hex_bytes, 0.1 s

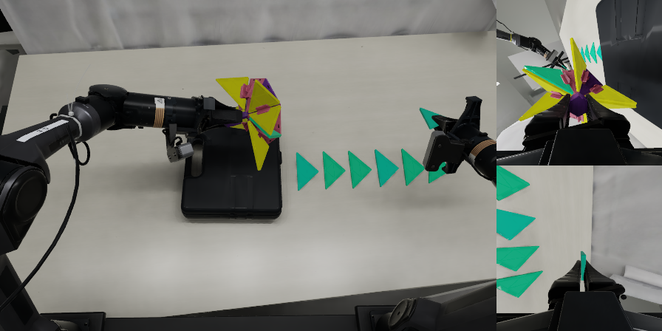R 434 624 422, -14 51 85, -5 -86 51, 4. L -6 572 382, 94 32 14, -35 88 33, 26. Camera 762, 4 90 44, 100 -4 0

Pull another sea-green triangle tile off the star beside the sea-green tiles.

6C274B8078437B0872FFF800800800800800800FFF
